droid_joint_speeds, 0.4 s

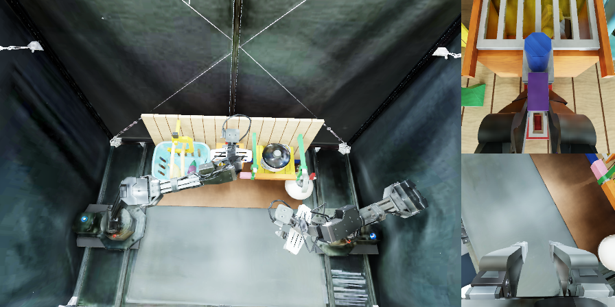R joints 23 -27 16 158 -80 -131, -43 -177 302, 21 45 -87, 90 -43 0, 29. L joints 13 27 -35 51 85 -77, 277 2 286, 80 1 -60, -2 100 0, 10. Camera -216 12 1228, 44 -1 -90, 2 -100 2

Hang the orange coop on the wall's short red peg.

[0.00, 0.00, 0.00, 0.00, 0.00, 0.00, 0.53, 0.03, 0.02, -0.03, -0.01, -0.02, 0.03, 1.00]
